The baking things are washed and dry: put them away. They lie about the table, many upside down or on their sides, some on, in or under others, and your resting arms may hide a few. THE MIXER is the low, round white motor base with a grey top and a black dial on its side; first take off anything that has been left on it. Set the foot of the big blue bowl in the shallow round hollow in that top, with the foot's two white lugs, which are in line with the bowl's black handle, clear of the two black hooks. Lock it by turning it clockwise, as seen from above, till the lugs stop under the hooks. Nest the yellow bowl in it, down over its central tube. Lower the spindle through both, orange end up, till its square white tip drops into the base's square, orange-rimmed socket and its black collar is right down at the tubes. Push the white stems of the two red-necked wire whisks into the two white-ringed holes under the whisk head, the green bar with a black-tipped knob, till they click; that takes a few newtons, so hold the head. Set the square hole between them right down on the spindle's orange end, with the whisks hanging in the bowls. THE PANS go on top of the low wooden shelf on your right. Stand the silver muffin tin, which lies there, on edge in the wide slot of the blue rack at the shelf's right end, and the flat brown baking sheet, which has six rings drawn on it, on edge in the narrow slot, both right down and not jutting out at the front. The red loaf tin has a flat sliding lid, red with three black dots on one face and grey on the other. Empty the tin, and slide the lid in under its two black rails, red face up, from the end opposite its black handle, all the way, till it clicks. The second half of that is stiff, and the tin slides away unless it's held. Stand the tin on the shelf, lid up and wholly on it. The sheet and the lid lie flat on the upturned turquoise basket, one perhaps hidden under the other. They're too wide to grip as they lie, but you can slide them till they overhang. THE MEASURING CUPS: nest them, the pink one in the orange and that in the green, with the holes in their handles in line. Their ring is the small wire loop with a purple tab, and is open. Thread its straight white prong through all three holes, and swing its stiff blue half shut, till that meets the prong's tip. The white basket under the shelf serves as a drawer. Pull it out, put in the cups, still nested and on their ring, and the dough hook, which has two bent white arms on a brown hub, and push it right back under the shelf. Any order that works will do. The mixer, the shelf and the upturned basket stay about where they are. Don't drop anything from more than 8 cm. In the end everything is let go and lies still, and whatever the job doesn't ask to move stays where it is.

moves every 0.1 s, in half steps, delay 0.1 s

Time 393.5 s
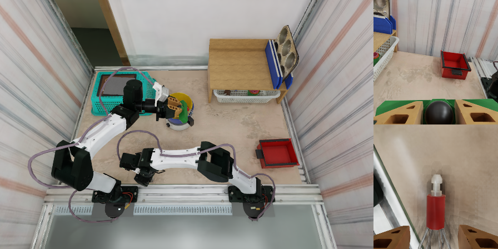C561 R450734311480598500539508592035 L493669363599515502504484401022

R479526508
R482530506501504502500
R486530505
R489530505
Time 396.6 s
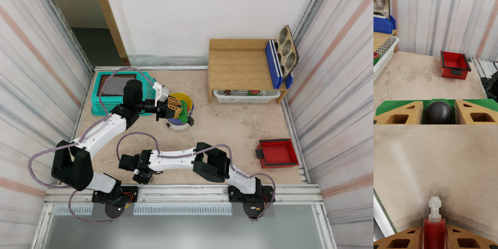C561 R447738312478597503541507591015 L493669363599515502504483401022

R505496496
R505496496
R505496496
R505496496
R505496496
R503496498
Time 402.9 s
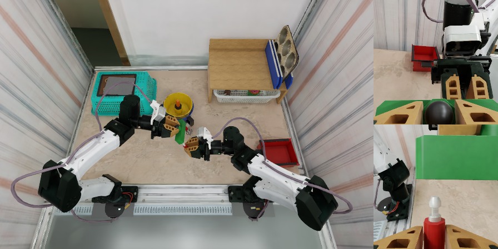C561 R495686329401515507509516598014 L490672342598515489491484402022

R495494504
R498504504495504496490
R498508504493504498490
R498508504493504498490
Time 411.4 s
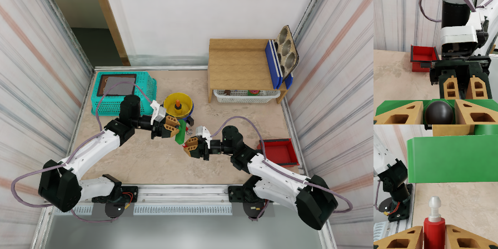C561 R495686329402516508511519598014 L491672341598514488490484402022

R498494501
hold
hold
hold
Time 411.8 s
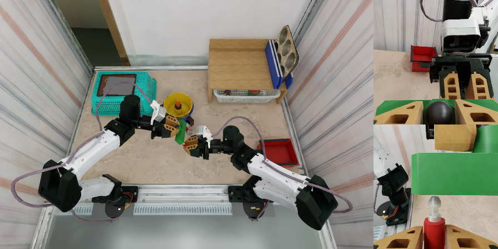C561 R494685329401514508511517598014 L491672341598514488490484402022

hold
hold
hold
hold
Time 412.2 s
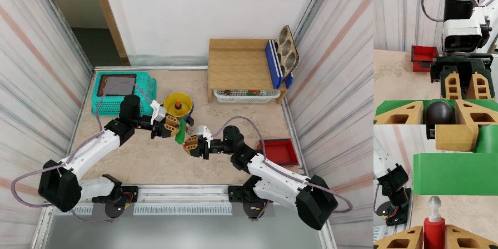C561 R494685329401514508511517598014 L491672342598515489491484402022

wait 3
R497498500
R497496500
R496492501
R495488504
R494484505
R492482506500502497490
R490476507
R489474505
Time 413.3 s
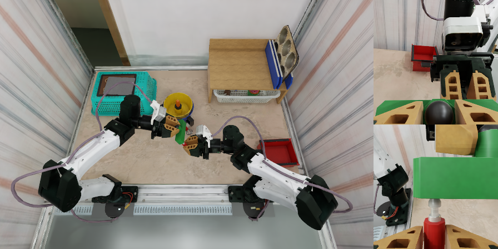C561 R494684330401514508511517598014 L491672342598515489491483402022

R489474505
R486474505
R488470507501500502490
R488468507
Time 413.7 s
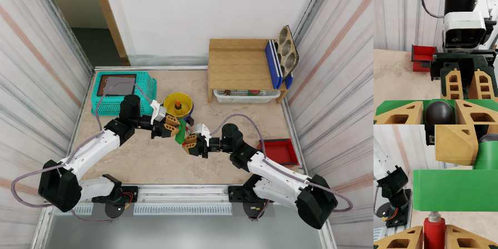C561 R493683330402515508511517598014 L491672342598515489491484402022

R486464505504500505490
R486458505505500506490
R486454505505498506490
R484450505506498508490
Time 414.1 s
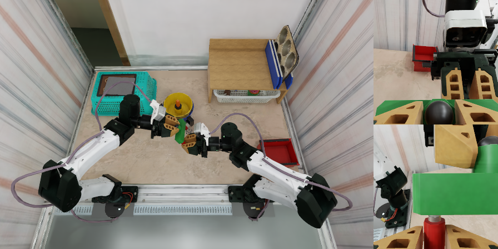C561 R493682331402515508511517598014 L490672342598515489492484402022

R484448505506498508490
R486448505506500508490
R485442506507500510490
R500500500500500500490 L502502496
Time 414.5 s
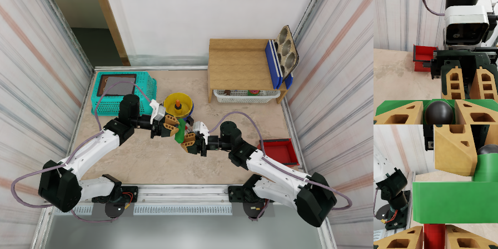C561 R492681331402516508511518598014 L490671342598515490492484402022

R500500500 L504504495
L504504495
L504504495
R500496500 L504502495
R500492503 L504502495
R500488503 L502504496
R500484503 L502502496
R498482501 L502502496
R498478501 L502504496
R498474501 L502502496
R500470503 L502502496
R500466503 L502502496
R500464503 L502502496
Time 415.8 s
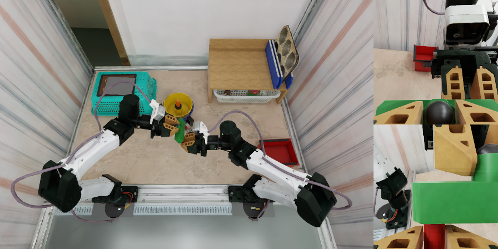C561 R492681331402517508511518598014 L490671342598515490493484402022

R500460503 L502502496
R501456504 L502502496
R499456506 L502502496
R499458506504502505490 L502502496
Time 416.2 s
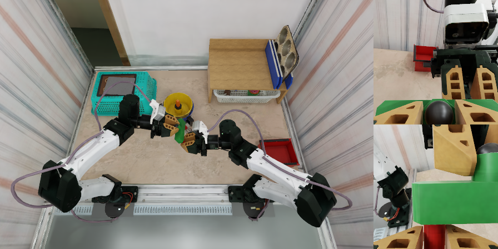C561 R492681331402519507511520597014 L490672342598515490493484402022

R499458506506502505490 L502502496
R499460506505502506490
R499460506505502506490
R499460506505502506490
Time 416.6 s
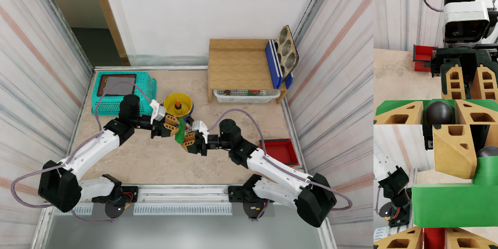C561 R492680331402519507510520597014 L490672342598515490492484402022

R499460506505502506490
R499460506505502506490
R499466506505502506490
R500470503505502506490
R500476503504502505490
R501482502504502505490
R501486502
R503492500
R503498500
R503502500502500503490
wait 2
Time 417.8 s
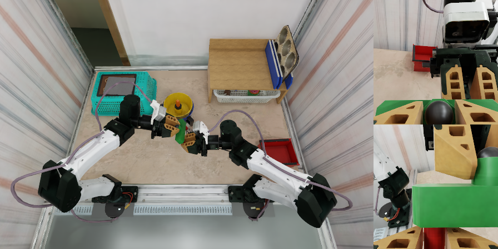C561 R492681331402517507510519598014 L491672342598515490492484402022

hold
hold
R504502499
R506504498
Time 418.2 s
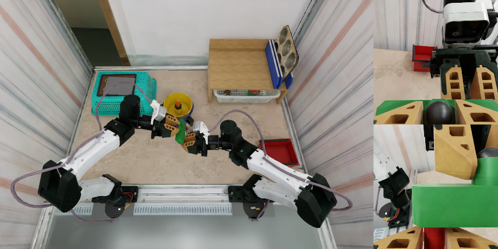C561 R492681331402517507510518598014 L491672342598515489492484402022

R506504498
R504502499
R504502499
R504502499
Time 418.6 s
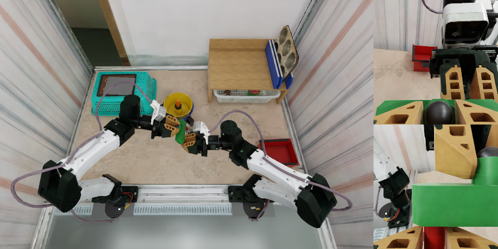C561 R492681331402517507510518598014 L491672342598515489492484402022

R504502499
R503502498
R503502498
R503504500
R503504500
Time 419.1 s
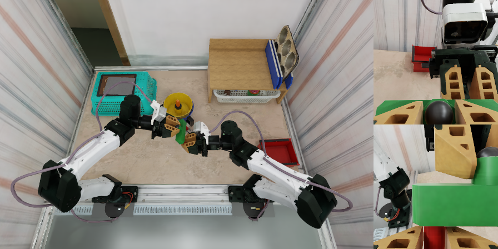C561 R493680330402516507510518598014 L491671341598515489491485402022

R503504500
hold
R498506501
R497510502
R497510502
R497510502
R497508502
R497508502
R497508502
R497508502
R497508502
R497508502
R494508502
R491508501
R491506501
R491506501
R492506503
R492506503
R492506503
R491506501
R492506503
R495506504
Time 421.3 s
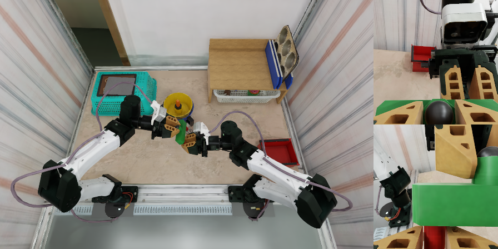C561 R492681330402516506509518598014 L491672341598515489491484402022

R497506502
R498506501
R498504501
R500504500
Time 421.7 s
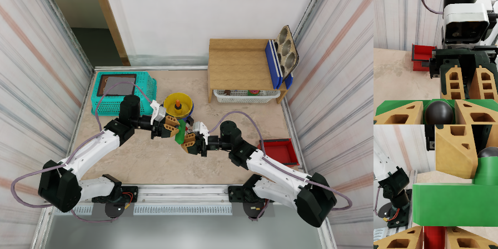C561 R492681330402516507510518598014 L490672342598515489492483402022

R500504500
R500504500
R500504500
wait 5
R500500500
R500498500
R500498500499500498514
hold
hold
R501490494501498502489 L501498504
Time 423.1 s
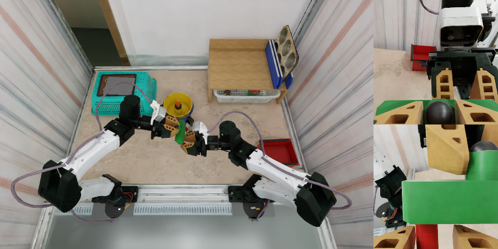C561 R492682331402518508512519597027 L490672341598515488491483402022

R501486492502496503489 L499498506
R501486494502498503493 L501498504
R503486498
R503486498
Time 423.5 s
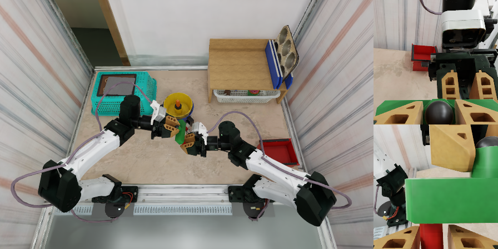C561 R492683331402518507511519597019 L490672341598515489491483402022

R502486499
R502488499502500503517
R500488500502500503517
R500490500502500503510
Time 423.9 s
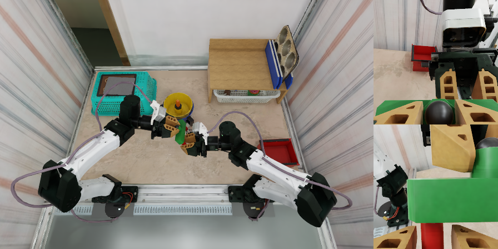C561 R492682330402518508511519597030 L490672341598515489491484402022

R498492501
R498494501
R498494501
R500494503
R498494501
R498494501
R498494501
R498494501
R498494501
R498494501
R498496501
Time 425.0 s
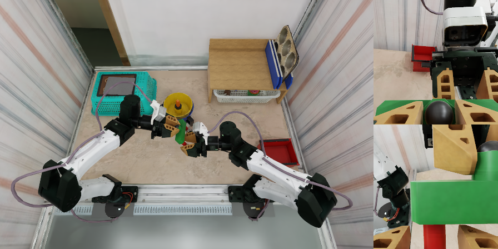C561 R492682330402517508511519598035 L491672342598515489491484402022

hold
hold
hold
hold
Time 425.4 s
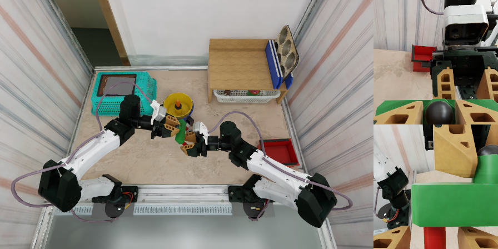C561 R492681330402517508511519598035 L491672342598515489491484402022

hold
R526496498
R550492498
R569496506502500499500
R572510507500498497500
R551536522499496496500 L498498531500488510490
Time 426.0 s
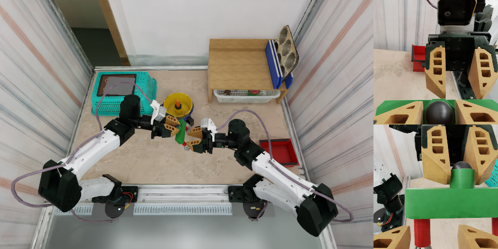C561 R499676334402513514516515598035 L491672342598515489491484402022

R532552534498498497500 L498494561500476520490
R514552522496494495500 L498496561500474520490
R510552530502498499500 L492510573497468527490
R512548541506500501500 L488524578492462533490
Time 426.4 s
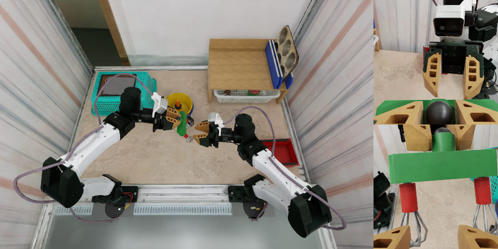C561 R505680343402514517519516597035 L492667349598520498500486401022

R514536532507500502500 L489526570492466530490
R514536539508502504500 L487524574494464532490
R514534542511504505500 L483524579493462535490
R512534533508502504500 L485522571492468530490
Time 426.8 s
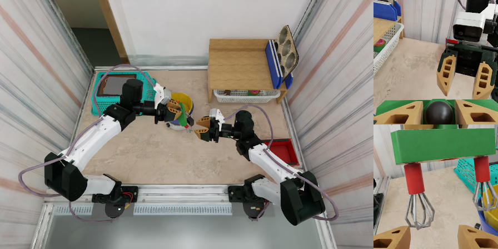C561 R507683351403511522523513596035 L492666359595530511515486402022

R513536538507504502500 L483522575494464532490
R514532542511504505500 L481524579493462535490
R513532535507504502500 L482522567495468531490
R514532542505506504500 L483518572496466532490
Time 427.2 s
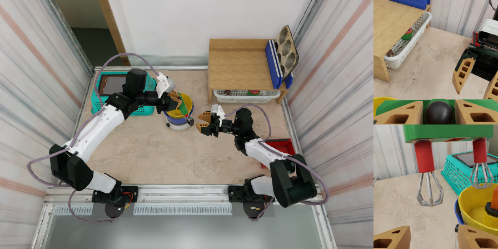C561 R509687360404508527527510596035 L492665372588541525532488406022

R514524547509506506500 L480520574495462534490
R512524541506504505500 L483518565495468531490
R513518548509506506505 L481526569494464532490
R512508553513506508505 L482534570493462535490
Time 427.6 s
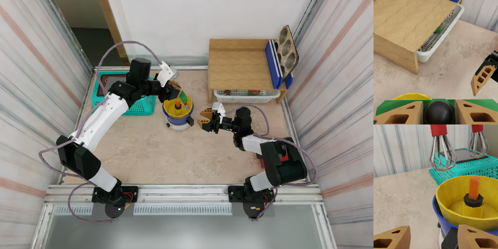C561 R511693368405506532532508594037 L490664385576552540550494413022

R511506546511506505500 L485532558492468530490
R512512543508506504500 L484556542493474525490
R511512542508506504500 L482578523493480520490
R510516540505506504500 L484588512493486515490
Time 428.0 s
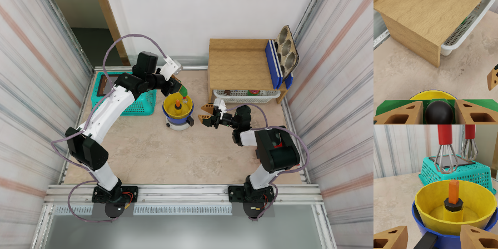C561 R512694376406502535535504594039 L489667393565559547559499419022

R510518530502506503500 L490594507493490510490
R509510518 L494580505498492507490
R507508512 L498544507504494502490
R506510508 L500530507507496500490
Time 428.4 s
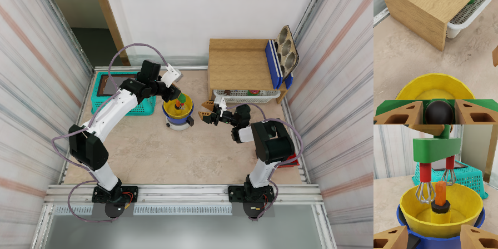C561 R513695381407498537537501593039 L487681393560566546562498422022

R504514502 L501522504506496498490
R504516502493502500500 L500524503504496499490
R504518502492502499500 L497524500
R504516502492502499500 L497522500
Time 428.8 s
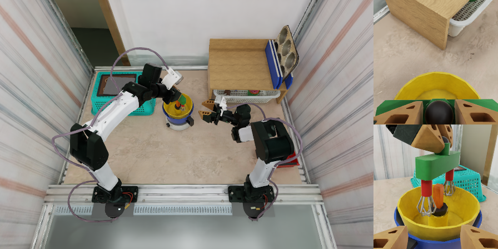C561 R513694381407498537537500593039 L488683394560565547562499422022

R503512500 L499522498
R502512499 L498522497
R502512499 L496520498
R502512499 L496516498
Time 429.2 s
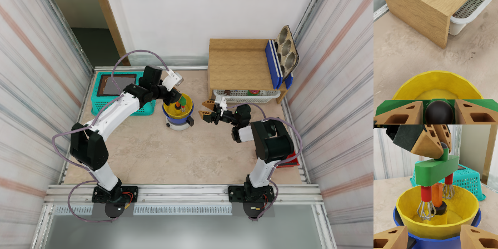C561 R513695381407498537537501593039 L488686394560565547562499422022

R502512499 L496510498
R502510499 L496506498
R502508499 L495508496
R500506497 L496510495
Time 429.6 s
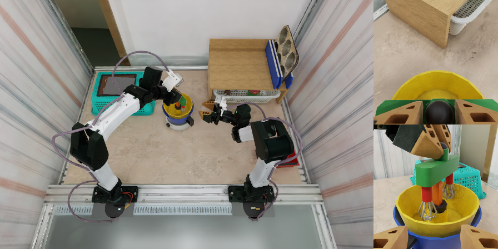C561 R513695381407499537537502593039 L488687394560564547562499422022

R500506497 L496506495
L498494497
L497486500
L497484500
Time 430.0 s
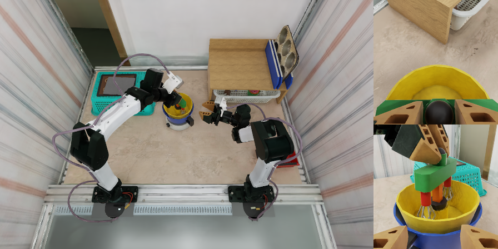C561 R514696381407500538538503592039 L488689394559565547563499423022

L499488498
L499492498
hold
hold
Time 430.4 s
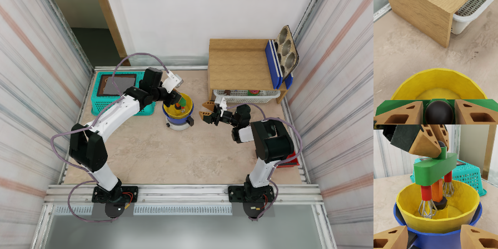C561 R514696381407500538538503592039 L488687394559564549563500423022

hold
L500504497
L501506494
L501508494
L501510494
L502508496
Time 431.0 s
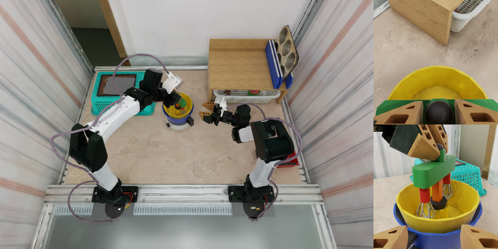C561 R514696381408500538538503592039 L488688393559565548563500423022

L502506499
L503506500
L501506502
L501510502
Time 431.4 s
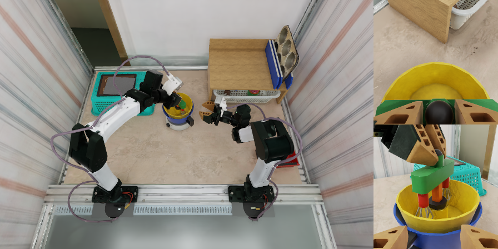C561 R514696381408500538538503592039 L487690393559565548563500423022

L503512500
L503508500
L503510500
L504512502
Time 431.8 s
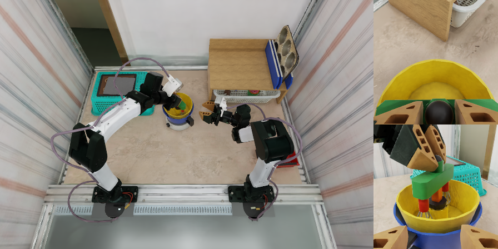C561 R514696381408500538538503592039 L487692393559565548564500423022

L503510500
L504512502
L504512502
L503512500
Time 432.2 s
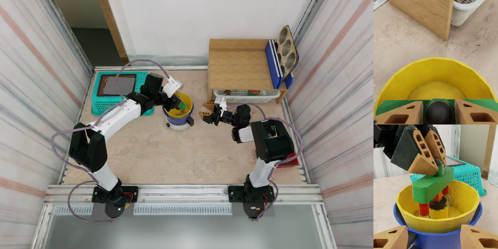C561 R514696381408500538538503592039 L487694393559564549564500423022

L503516500
L502522499
L500522497
L500522497
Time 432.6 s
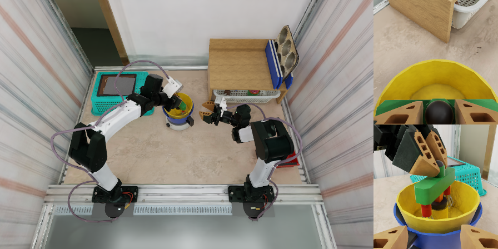C561 R514696381408500538538503592039 L488694393560563550564501423022

L500522497
L500524497
L500522497
L500524497
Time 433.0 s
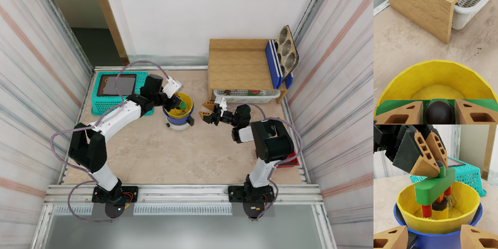C561 R514696381408500538538503592039 L488694393560562551564501423022

L499522496495502504490
L499522496495502504490
L500500500500500500490
hold
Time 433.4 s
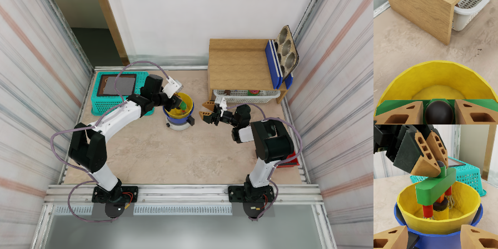C561 R514696381408500538538503592039 L488694393560561551564501423022

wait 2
L500500500500500500523
L500500500500500500523
L500500500500500500520
hold
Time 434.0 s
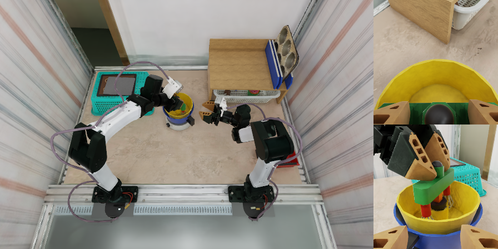C561 R514696381408500538538503592039 L488695393560562551564501423044

L501496502
L501496502
L501496502
L501496502
L501496502
L501496502
L501496502
L501496502
L501496502
L501496502
L501496502
L501496502
L501496502
L501496502
L501496502
L501496502
L501496502
L501496502
L500496503
hold
L501496502
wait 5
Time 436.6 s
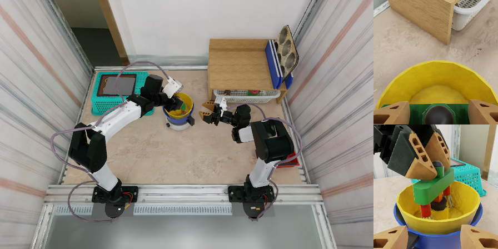C561 R514696381408500538538503592039 L488694393560562551564501423044

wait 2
R506494498498506501508 L495490496
R509490496496510501508 L490480493
R517478490491520501517 L482462486
R523460488490526503514 L473448477
